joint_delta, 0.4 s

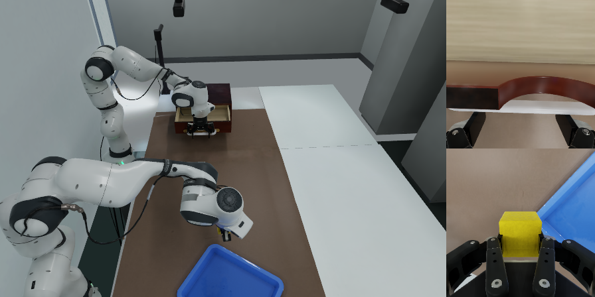R joints 5 2 -2 -114 27 115 -12, 558 -275 198, -2 40 -92, 7 -91 -40, 44. L joints 2 -9 -11 -137 2 128 -96, 472 377 112, -1 5 -100, 100 0 -1, 87. Camera 518 -905 1111, 5 76 -65, 100 -6 0

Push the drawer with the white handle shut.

R478530467483298560529459 L560514568513537516618501
